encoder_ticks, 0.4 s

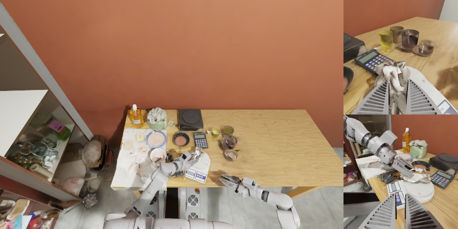R joints -149 -43 58 -119 42 -8 68, 312 -321 176, 51 72 -47, 82 -57 0, 19. L joints 79 6 35 -128 6 70 -23, 485 -170 99, 52 -66 -55, -78 -62 1, 39. Camera -44 -5 1241, 64 2 -77, 2 -100 0
350,1558,2709,690,2521,1960,2823,19,2951,2119,2450,588,2112,2849,1781,39

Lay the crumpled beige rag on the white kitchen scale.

350,1558,2709,690,2521,1960,2823,20,2956,2114,2456,619,2115,2816,1791,34
